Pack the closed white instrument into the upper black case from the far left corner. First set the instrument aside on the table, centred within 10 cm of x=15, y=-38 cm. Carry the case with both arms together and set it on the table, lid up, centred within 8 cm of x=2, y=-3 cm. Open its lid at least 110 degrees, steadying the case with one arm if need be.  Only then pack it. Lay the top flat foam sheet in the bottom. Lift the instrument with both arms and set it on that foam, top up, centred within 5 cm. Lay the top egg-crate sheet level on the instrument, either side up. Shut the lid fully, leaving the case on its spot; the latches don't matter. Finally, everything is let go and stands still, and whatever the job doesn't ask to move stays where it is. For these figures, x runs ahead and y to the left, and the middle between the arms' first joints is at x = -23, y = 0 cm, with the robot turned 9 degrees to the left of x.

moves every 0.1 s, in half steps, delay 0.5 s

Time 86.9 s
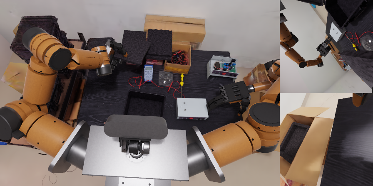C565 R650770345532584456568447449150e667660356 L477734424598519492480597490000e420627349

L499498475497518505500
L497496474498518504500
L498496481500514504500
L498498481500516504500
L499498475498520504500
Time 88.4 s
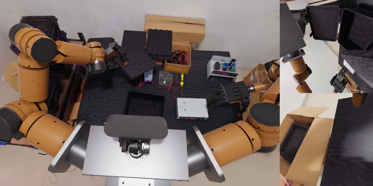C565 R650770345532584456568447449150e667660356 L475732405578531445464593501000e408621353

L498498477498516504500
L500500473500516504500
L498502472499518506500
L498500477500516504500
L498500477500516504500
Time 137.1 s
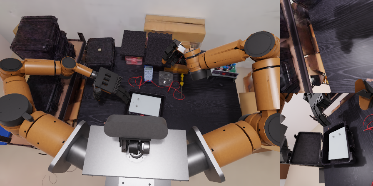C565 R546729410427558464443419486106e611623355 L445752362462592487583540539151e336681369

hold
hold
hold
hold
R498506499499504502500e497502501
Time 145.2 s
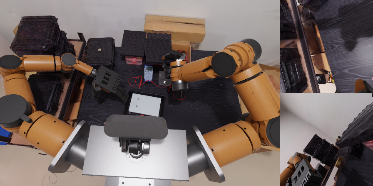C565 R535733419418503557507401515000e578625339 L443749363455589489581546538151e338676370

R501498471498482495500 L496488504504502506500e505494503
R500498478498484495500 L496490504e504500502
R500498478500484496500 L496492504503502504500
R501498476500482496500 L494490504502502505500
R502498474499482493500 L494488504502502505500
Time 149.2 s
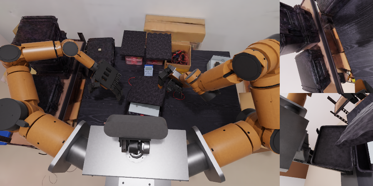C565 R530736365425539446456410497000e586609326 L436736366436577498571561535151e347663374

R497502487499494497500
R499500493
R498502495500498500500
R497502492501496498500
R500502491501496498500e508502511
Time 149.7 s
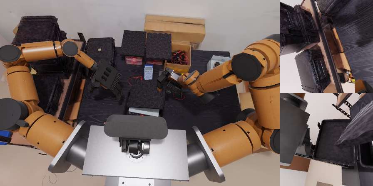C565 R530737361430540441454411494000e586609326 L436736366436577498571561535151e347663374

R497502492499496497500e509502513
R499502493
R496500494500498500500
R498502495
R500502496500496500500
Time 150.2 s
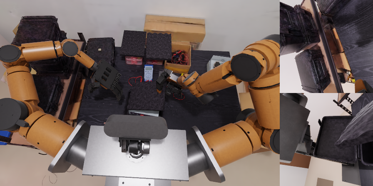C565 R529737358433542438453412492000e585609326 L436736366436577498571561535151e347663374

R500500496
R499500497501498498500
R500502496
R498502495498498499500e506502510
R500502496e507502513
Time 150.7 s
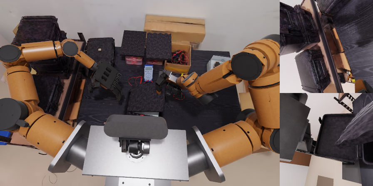C565 R529738357436542436452413491000e586609327 L436736366436577498571561535151e347663374

R498500495500498500500
R500500496
R500500496501498498500
R499502497
hold
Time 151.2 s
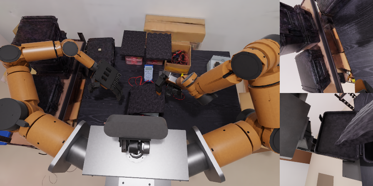C565 R529738356438543435451413490000e586609327 L436736366436577498571561535151e347663374

hold
hold
hold
hold
R500512500 L510504498
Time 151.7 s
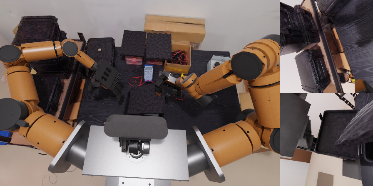C565 R529738355439544434451414489000e586610327 L436736366436577498571561535151e347663374

R497524501499500502500 L521508497
R499528502501498503500 L527508496
R501524503 L522506496
R504526502501500503500e509520536 L522506496
R501528503e515524546 L525508495
R502530501 L523508494
R497526501501500503500 L520506496
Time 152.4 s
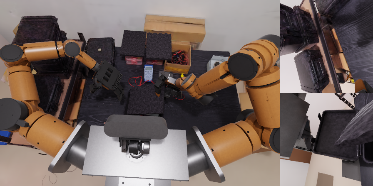C565 R528741355438542434452413489000e584611328 L439737366436577498571561536151e349663375

R498520495 L522508496
R500516487498500504500 L527508496
R498514486 L527508496
R500510491 L517506497
R501510494498502504500 L511514496
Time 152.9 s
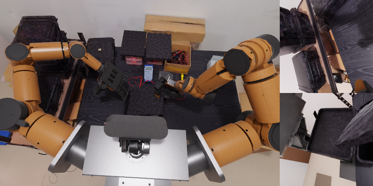C565 R528748356437542434454412488000e585617336 L445739365436577498571561535151e355663377

R502512492495504506500 L511522496
R503514490492504507500e513518522 L511524496
R500510496496502504500e504510509 L507516499
R504514502494502504500 L507518499
R503520504489506508500 L510524498
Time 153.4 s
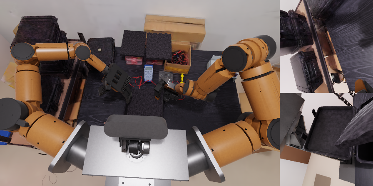C565 R527752353436540435456411489000e587621342 L451741364436577498571561535151e361664378

R504522504488508510500 L510526498
R504512502493504505500 L505522498
R503504499 L503520499
Re489494490 L503520499
Re486492488 L501520498
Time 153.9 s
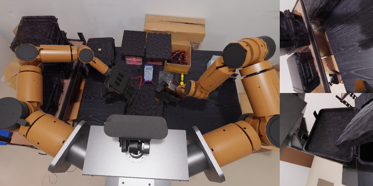C565 R528755352431532435461408496000e590625348 L453746364436577498571560535151e363667379

R501500503502500501520 L500510500
R499500502500500500520
R501500498500500500512
hold
hold
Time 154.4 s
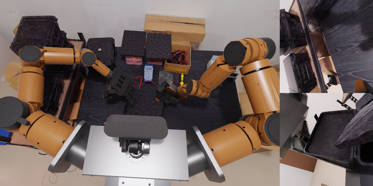C565 R528758352429526435464407501000e594629352 L455752363436577498571561535151e365670379

hold
hold
hold
R500500500500500500520
R500500500500500500520
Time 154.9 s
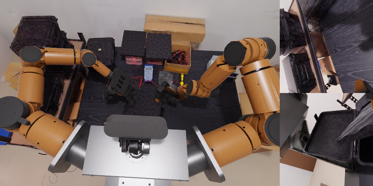C565 R528757353429527435465406500020e594629352 L455753363436577498571561535151e365671379

R500500500500500500506
hold
hold
hold
hold
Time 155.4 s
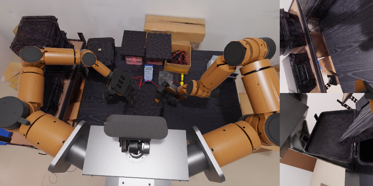C565 R528758352429527435465406500037e594629352 L455753363436577498571561535151e365671379

R512500499 L498504499
R524500497499500497500 L497506501
R527500496e508490497 L497506501
R524500497 L497506501
R527502496500500496500 L498506499
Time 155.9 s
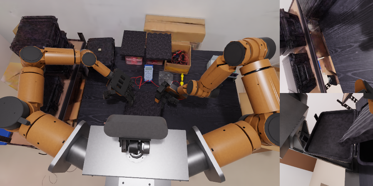C565 R528758352429527435465406500040e594629352 L455753363436577498571561535151e365671379

R527502496498500495500 L498506499
R527502496498500495500 L497504501
R529504497499500493500e492486485 L497504501
R521502497e488488485 L497504501
R521502497500500496500
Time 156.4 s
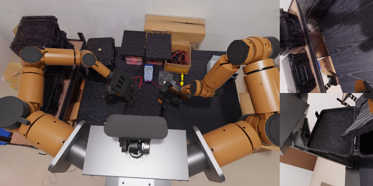C565 R534758352429528435463407501040e596628352 L454754363436577498571561535151e365671379

R527504496499500493500
R527504496499500493500
R527504496499500493500
R524504497499500493500
R524500497499500493500e480484477 L497502501
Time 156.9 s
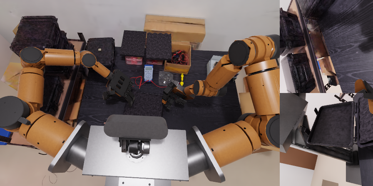C565 R541758350431531435458409502040e596625349 L454755363436577498571561535151e365672379

R527496496499500493500e478480469 L493502501
R528494498500498491500 L493500501e497492501
R526494497498498490500 L493500501e497492501
R526494497498500490500 L493500501
R519486498499500493500 L493500501
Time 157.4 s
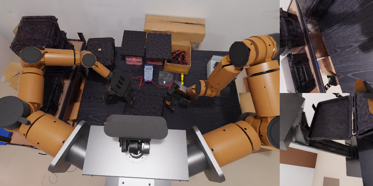C565 R548759349432534435452412503040e594622346 L453755363436577498571561535151e364672379

R510476498501500494500 L493500501
R507474499501500494500 L493502501
R509474500499500493500 L495502502
R508472502499500493500 L495500502
R508472502501500494500 L493500501
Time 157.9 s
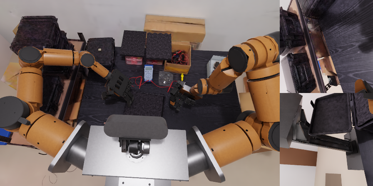C565 R555758348436539434445416504040e589617338 L452755364436577498571561535151e363671379

R506478501500500496500 L494500499
R504490502 L496488500
L497478501
L499474502
L499476502
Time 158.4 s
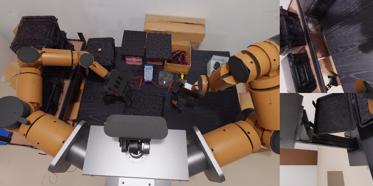C565 R557751347438542433440420505039e583612326 L450756364436577498571560535151e361671378

L497480501
L497486501
L499486502
L500486500
Re509498509 L500486500
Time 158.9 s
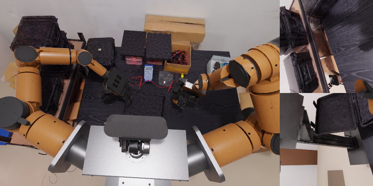C565 R558749347439543433439421505039e582610321 L449752364436577498571561535151e360669378

Re509498509 L500486500
L500488500
L500488500
L499490502
L499492502
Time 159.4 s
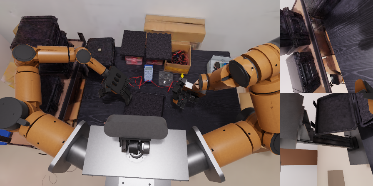C565 R558749347438543434439421505039e582610322 L449748364436577498571561535151e359667378

L500492500
L500492500
L500492500
L500494500
L500494500
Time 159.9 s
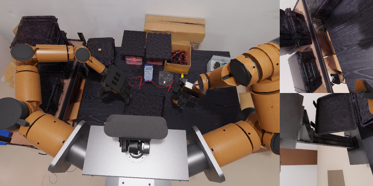C565 R558749347439543433439421505039e583610322 L448745364436577498571561535151e359665378

L500494500
Re509498509 L500494500
Re511498510 L500496500
L500496500
L500494500
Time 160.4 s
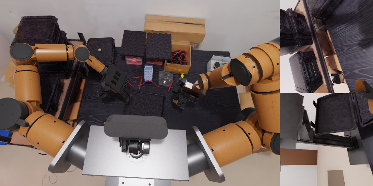C565 R558749347439543433439421505039e583610323 L448743364436577498571561535151e359664378

L500494500
L500494500
L500494500
L500496500
hold
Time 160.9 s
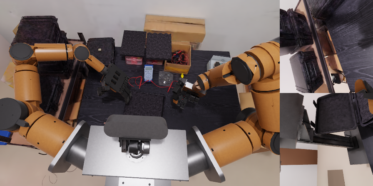C565 R558749347439543433439421505039e584610323 L448742364436577498571561535151e359664378

hold
hold
hold
R499500502500498500500e498500499
R500502504503494499500e501502503
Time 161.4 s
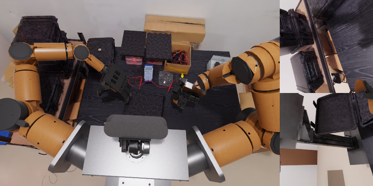C565 R558749347439543433439421505039e584610324 L448741364436577498571561535151e359663378

R500502509504490500500e506502510
R498502513505482503500e512502515
R498502517507480504500e515502519
R497502519510476503500e518504522
R495502524513470505500e520504526
R493502528513466506500e526506533
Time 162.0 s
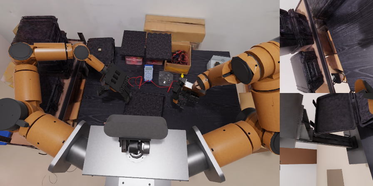C565 R558749348441544432439421502039e585610324 L448741364436577498571561535151e359663378

R490502529513464509500e531508536
R486500529517462511500e531510536
R484498528517460511500e534510535
R484496528518460513500e536512536
R482494527520456514500e540514536
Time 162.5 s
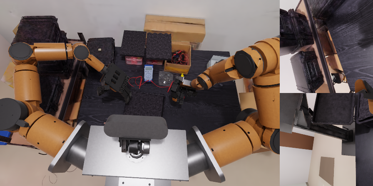C565 R557749354457549424444420480040e589611330 L448741364436577498571561535151e359663378

R482492522521456517500e542516537
R484488519520456519500e543518535
R487488513521456517500e546518534
R488486510521456520500e546520532
R494484504521456522500e546522530
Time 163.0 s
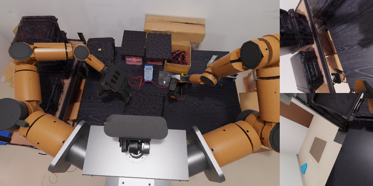C565 R552749361481558421467420449040e599614340 L448741364436577498571561535151e359663378

R502486496519458521500e546522528
R507486490519460521500e547524526
R514486485519460521500e547522522
R521486481515462519500e546522519
R527488478515464519500e544522515
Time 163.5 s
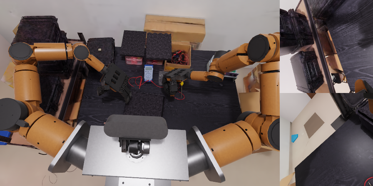C565 R548745364502571430508430429039e611619349 L448741364436577498571561535151e359663378

R530490475513466518500e542520514
R536492473512468515500e539520511
R539492472511470514500e537518507
R540494473509474513500e535516506
R539496475508476511500e531516505
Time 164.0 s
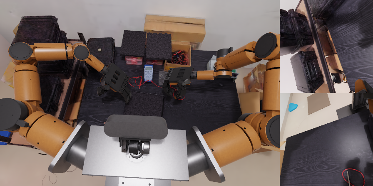C565 R552741359512583445549447431039e623625355 L448741364436577498571561535151e359663378

R536496478506480510500e525512504
R530496481504484509500e521512504
R526498484504488506500e517508502
R518498491504492506500e513506502
R508500497503496504500e506504501
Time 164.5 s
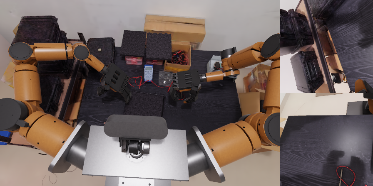C565 R563739350515589456574461446039e633630358 L448741364436577498571561535151e359663378

Re503500499
R497498505
R497498505
R496500504
R496500504
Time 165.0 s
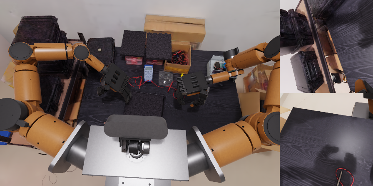C565 R570738344515590460583466455039e637632358 L448741364436577498571561535151e359663378

hold
hold
hold
L498500499502502501500e502498501
L495502497504510500500e500500500
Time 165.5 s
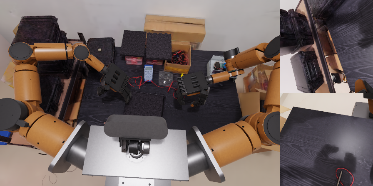C565 R570738344515591461583467455039e638632358 L448741364436577498571561535151e359663378

L489502495508520497500e498502499
L485504490511528496500e496504500
L483504489512536495500e494506499
L484504487515542492500e494508499
L487504487516546490500e492508498
L489502486517552488500e492510498
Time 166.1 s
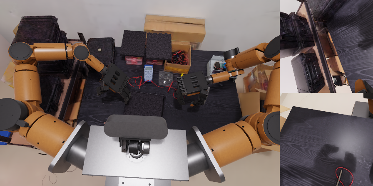C565 R570738345515591461583467455039e638632358 L447741364436577504573559533151e359663378

L493500483518554487500e492510498
L496496480517554484500e490508497
L501494476516556481500e487508498
L505492473514554480500e490510497
L505490471514552480500e490510497
